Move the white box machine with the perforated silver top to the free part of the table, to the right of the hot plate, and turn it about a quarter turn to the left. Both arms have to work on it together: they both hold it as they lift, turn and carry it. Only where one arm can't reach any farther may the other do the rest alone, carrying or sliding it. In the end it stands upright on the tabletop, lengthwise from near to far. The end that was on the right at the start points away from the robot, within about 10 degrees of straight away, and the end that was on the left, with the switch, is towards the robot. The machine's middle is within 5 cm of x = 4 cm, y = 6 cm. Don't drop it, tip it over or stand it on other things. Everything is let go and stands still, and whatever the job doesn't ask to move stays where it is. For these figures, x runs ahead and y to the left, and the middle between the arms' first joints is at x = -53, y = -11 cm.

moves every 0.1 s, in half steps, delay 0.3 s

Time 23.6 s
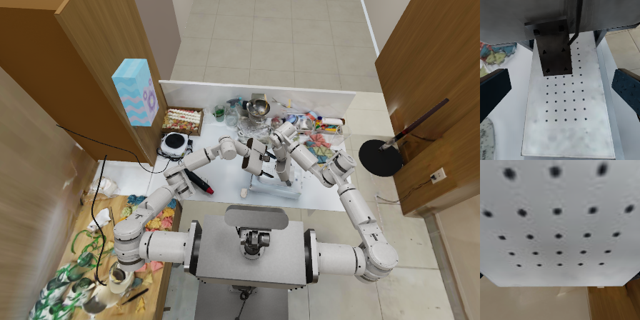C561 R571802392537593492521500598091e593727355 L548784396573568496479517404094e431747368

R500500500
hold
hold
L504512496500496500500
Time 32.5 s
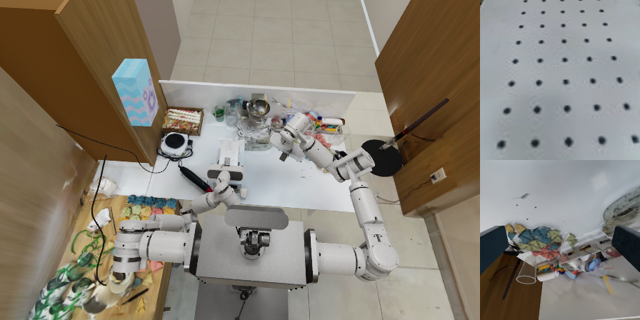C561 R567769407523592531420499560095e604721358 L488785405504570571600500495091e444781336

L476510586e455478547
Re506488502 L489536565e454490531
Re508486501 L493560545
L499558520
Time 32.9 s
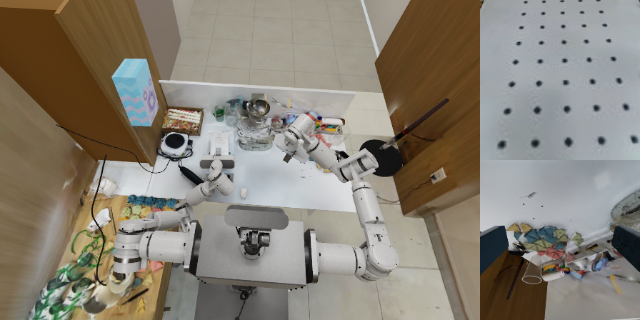C561 R570770406524592531421500561095e608722358 L478786420500570571600500500091e437780341

L498546504
L498534500
L500526500
L500520500
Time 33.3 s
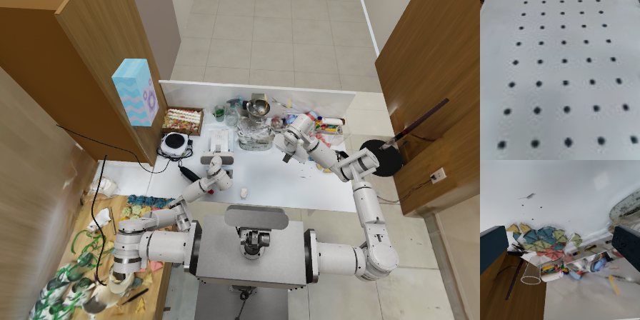C561 R569770405523592531420500560095e608721358 L477797428500570571600500500091e430780343

L500518500e488502501
L500516500
L498516500
L500512500
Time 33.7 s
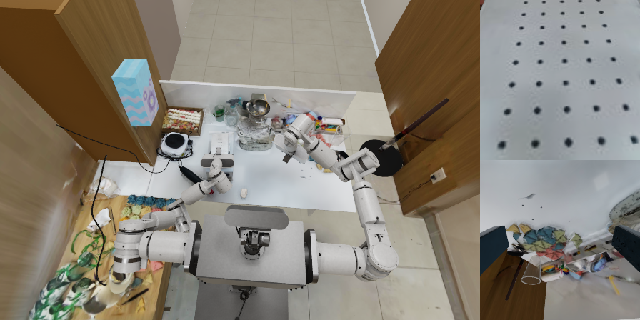C561 R569770405523592531420500560095e608721358 L477802428500570571600500500091e429782341

L500510500
Re506490500 L500508500
Re506490500 L500504500
hold
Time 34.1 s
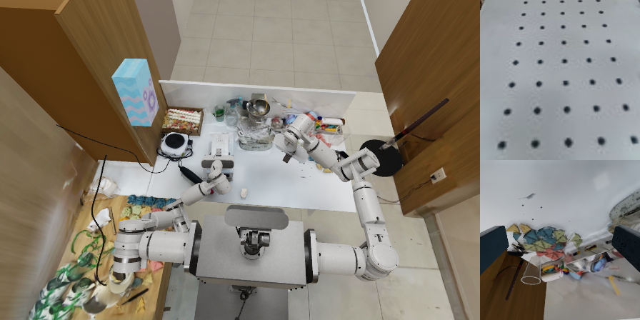C561 R569770405523592531420500560095e608720358 L477804429500569572600500500091e427783341

hold
hold
hold
L500502498500500500514
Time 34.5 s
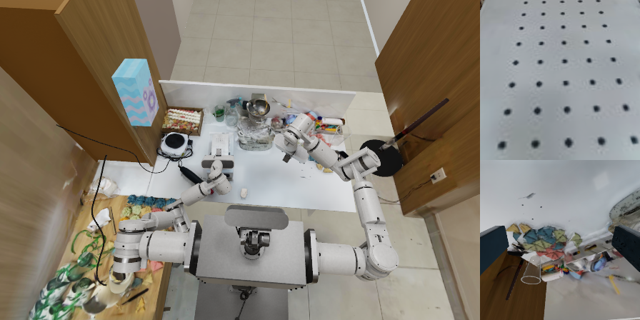C561 R569770406523592531421500561095e609719358 L477805429500569572600500500091e427783340

hold
hold
hold
hold
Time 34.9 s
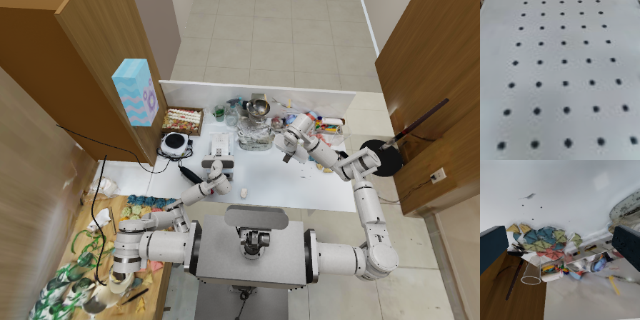C561 R569770405523592531420500560095e609719358 L477804429501569572600500500095e427783340

hold
L500488500
L500472500
L500454498
L500440496
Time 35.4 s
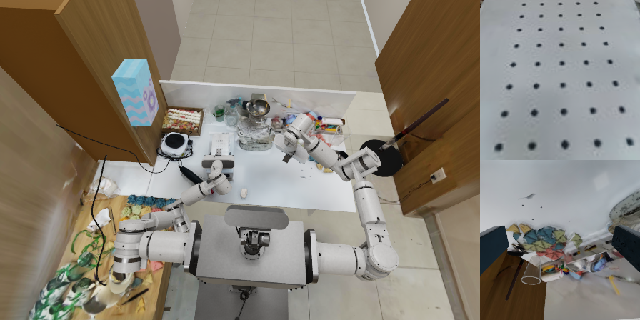C561 R569770405523592531420500560095e609719358 L477804429501569572600499500096e427783341

L501438488
L500440478
L500454476
L501468480
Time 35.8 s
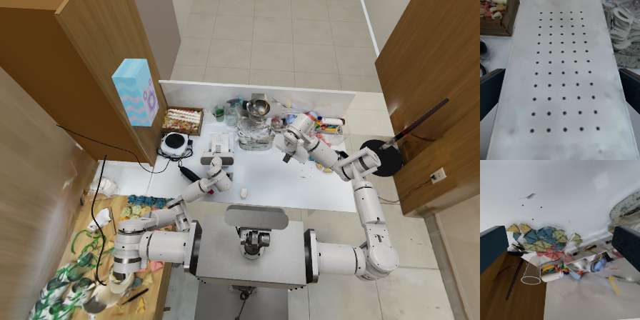C561 R569770405523592531420500560095e609719358 L477794428500569572600500500096e430780344

L501484488
L500496498
L500500500e494496506
hold
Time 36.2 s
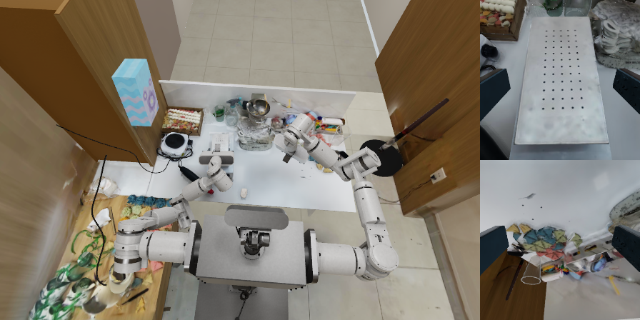C561 R569770405523592531420500560095e609719358 L477785423501569572600499500096e433777346

hold
hold
hold
hold
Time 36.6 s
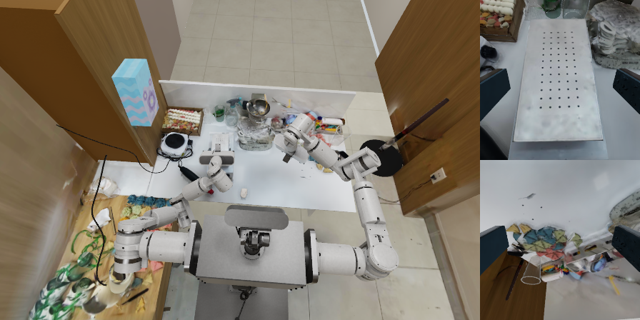C561 R569770405523592531420500560095e609719358 L478784423501569572600499499096e433776347

hold
hold
hold
hold
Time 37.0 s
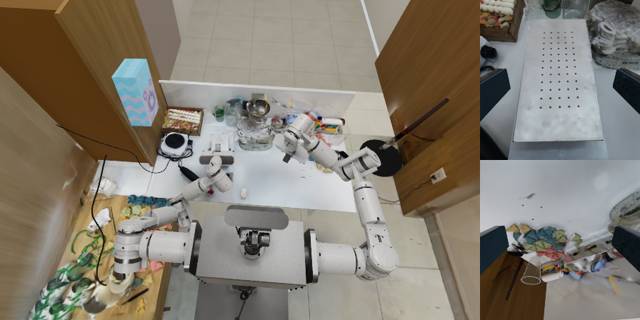C561 R569770405523592531420500560095e609719358 L478784423501569572600499499096e433776347

hold
hold
hold
hold
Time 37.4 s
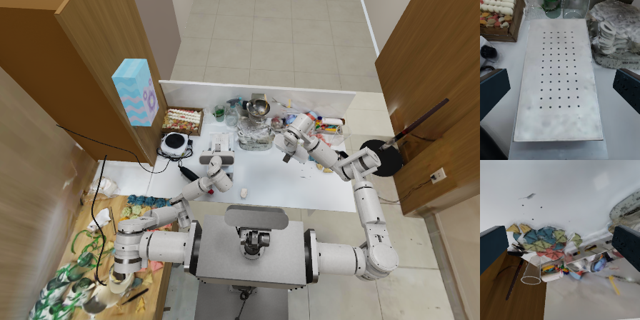C561 R569770405523592531420500560095e609719358 L478784423501569572600499499096e433776347

hold
hold
hold
hold
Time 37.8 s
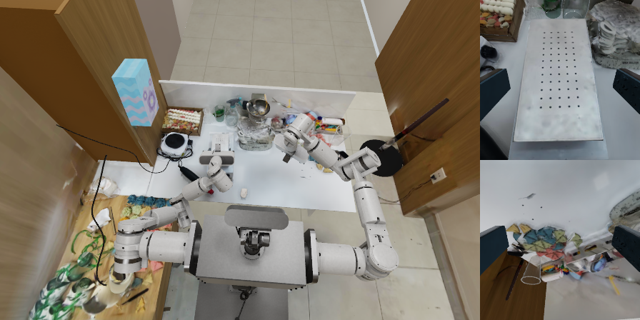C561 R569770405523592531420500560095e609719358 L478784423501569572600499499096e433776347

done
